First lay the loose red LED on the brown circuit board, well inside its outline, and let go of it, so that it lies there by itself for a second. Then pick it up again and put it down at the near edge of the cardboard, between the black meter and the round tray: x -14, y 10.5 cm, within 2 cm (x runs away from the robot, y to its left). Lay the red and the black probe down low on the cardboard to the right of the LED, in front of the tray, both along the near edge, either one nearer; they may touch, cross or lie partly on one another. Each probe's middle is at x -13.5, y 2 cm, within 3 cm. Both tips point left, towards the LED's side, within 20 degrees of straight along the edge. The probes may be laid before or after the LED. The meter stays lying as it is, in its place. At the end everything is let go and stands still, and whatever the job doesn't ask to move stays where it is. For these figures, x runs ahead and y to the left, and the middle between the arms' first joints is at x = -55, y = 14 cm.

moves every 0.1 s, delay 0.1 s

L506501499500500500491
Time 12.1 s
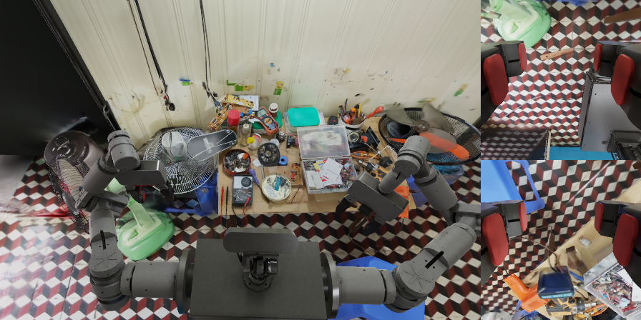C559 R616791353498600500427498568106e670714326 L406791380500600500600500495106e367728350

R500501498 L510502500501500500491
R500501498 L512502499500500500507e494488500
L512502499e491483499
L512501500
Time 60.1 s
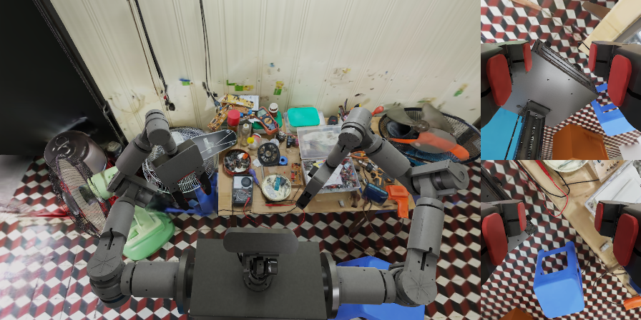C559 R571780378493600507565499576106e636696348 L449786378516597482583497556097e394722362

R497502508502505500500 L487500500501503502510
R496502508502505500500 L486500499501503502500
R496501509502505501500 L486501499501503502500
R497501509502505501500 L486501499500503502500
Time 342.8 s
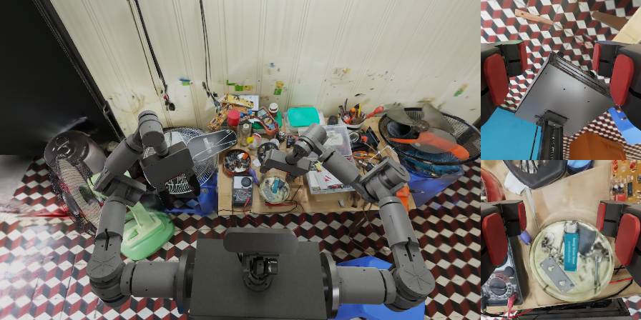C559 R542813422491594532595517475106e610720353 L437786377508598484588500547106e385717360

R500500500
R500500500
R500500499
R500499499
R500498500
R500498500
hold
R500501500500499500500
R499502501500498500500
R499502501
R499501501500497500500
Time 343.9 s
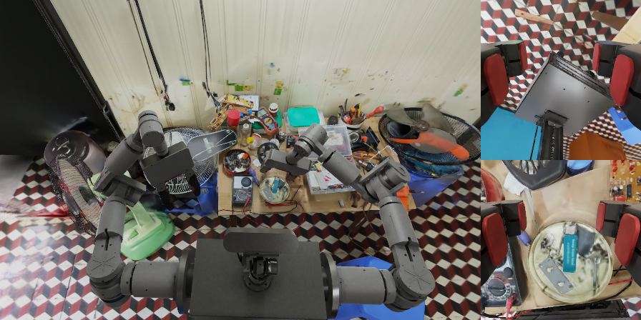C559 R542813422491594532596517476106e611720353 L437786377508598484588500547106e385717360

R498501501500495500500
R498501501500495500500
R498500501500495500500
R497500501500495500500
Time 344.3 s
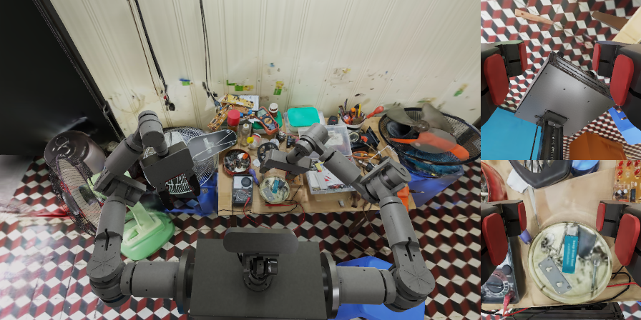C559 R541813423490594532597517481106e611721353 L437786377508598484588500547106e385717360

R498501502500495500500
R498500501500495500500
R497500501500495500500
R497500501500495500500
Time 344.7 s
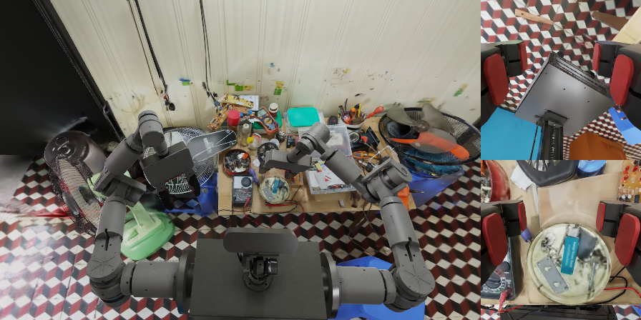C559 R540813423487594531598517489106e612721353 L437786377508598484588500547106e385717360

hold
hold
hold
hold
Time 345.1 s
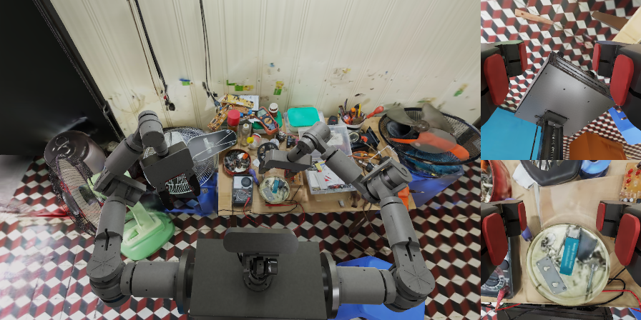C559 R540813423486594530598517492106e612721353 L437786377508598484588500547106e385717360

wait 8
R500498500
R500495499501500501500
R501494498502501502500
R502495497503501502500
R502498497
R502500498501501501500
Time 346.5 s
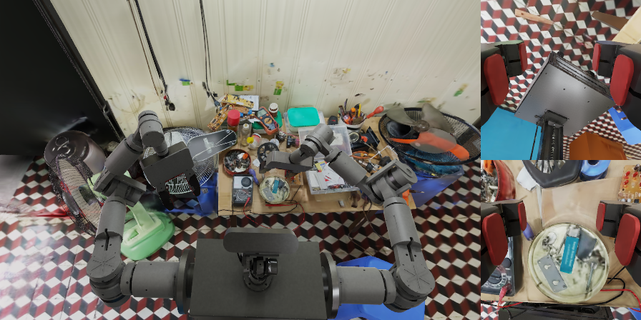C559 R540811423484593533598519493106e616721353 L437786377508598484588500547106e385717360

R501500498
R501499498501501501500
R502499498502501501500
R502500498
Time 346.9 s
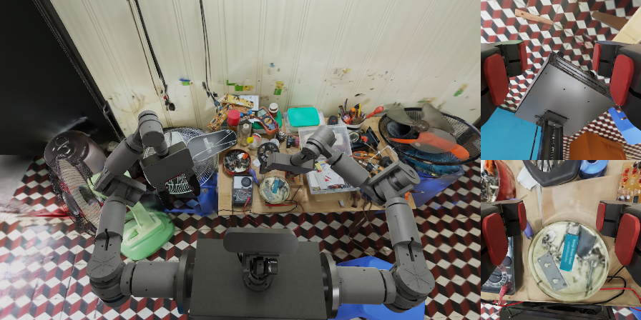C559 R541811422484592534598520492106e618722353 L437786377508598484588500547106e385717360

R501502499
R501502500
R501502500
hold
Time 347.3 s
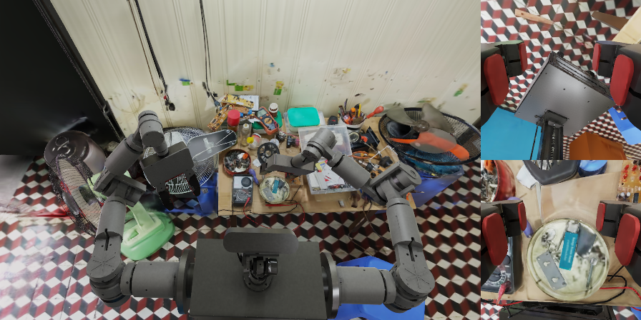C559 R541811421483592535597521492106e620723352 L437786377508598484588500547106e385717360

hold
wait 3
R499501501501501501500
R499502501
hold
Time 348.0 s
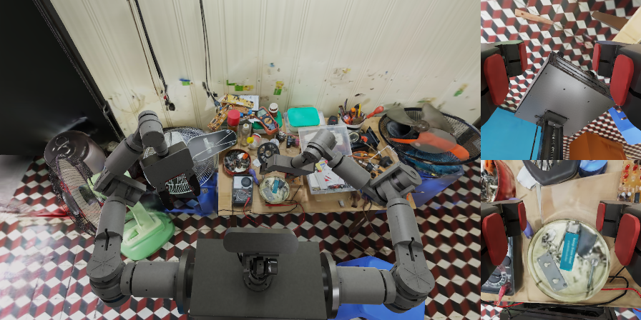C559 R541812421483592536597522491106e620723352 L437786377508598484588500547106e385717360

R500501501
R500502501
R499502500
R500502500
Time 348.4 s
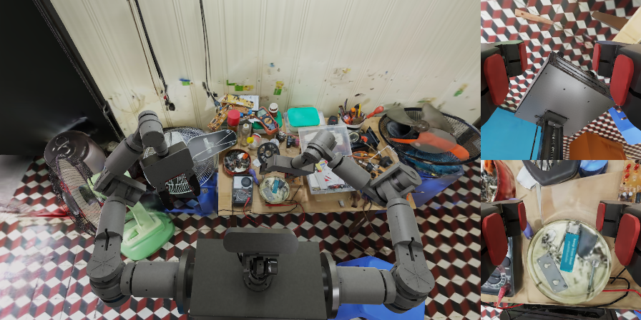C559 R540812421483591536597522491106e621724352 L437786377508598484588500547106e385717360

R500502500
R500502500
R500500500
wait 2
R500499499
R500498499
hold
R498501501500498500500
R497502502499496500500
R496501502499495500500
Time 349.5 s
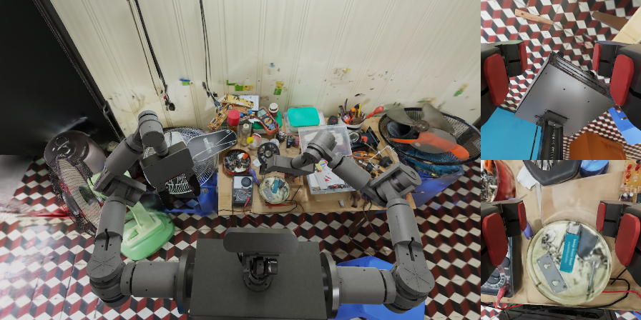C559 R540813422482592536597522493106e621724352 L437786377508598484588500547106e385717360

R495500502500495500500
R496500502500495500500
R496500501500496500500
R496501501500497500500
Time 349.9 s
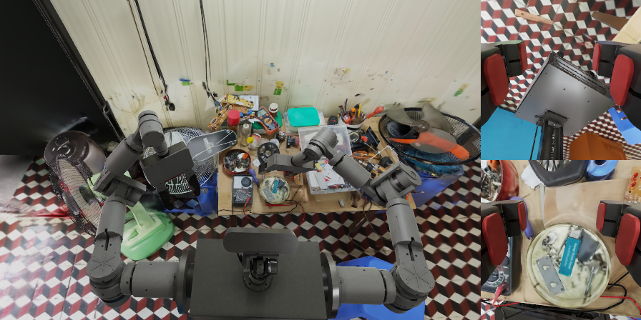C559 R539813423480592535598522499106e620724352 L437786377508598484588500547106e385717360

R496501501500497500500
R497500501500497500500
R498500501500497500500
R497500501
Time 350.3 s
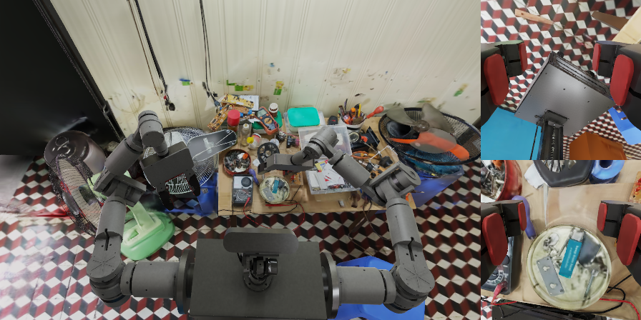C559 R538813424479592534598521503106e620724352 L437786377508598484588500547106e385717360

R497500501500498500500
R497500501500497500500
R498500501
R498499500
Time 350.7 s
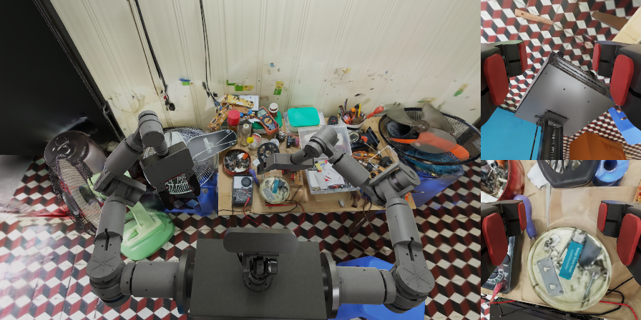C559 R537813424478592533597521506106e619724352 L437786377508598484588500547106e385717360

R498500500500498500500
R497500501
R497500501500498500500
R498500501500497500500
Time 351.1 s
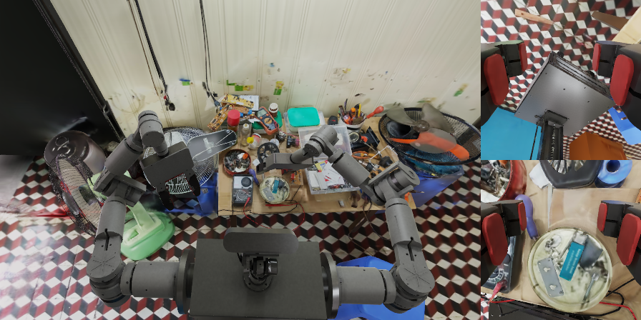C559 R536813424477592533597521508106e619724352 L437786377508598484588500547106e385717360

R498499501
R498499501500498500500
hold
hold
